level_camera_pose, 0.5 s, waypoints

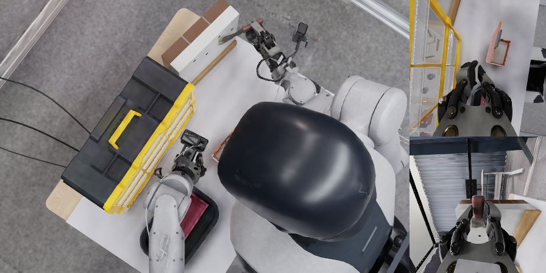R 143 1429 556, -52 -1 85, -2 100 0, 24. L -20 1434 176, 28 76 59, 90 0 -44, 0. Camera 1601, 0 99 16, 100 0 0
R536857389448499585498600500024 L495858294528576559590500456000

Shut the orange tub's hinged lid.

R546858400448500586500600500000 L504864310526583548588500452000
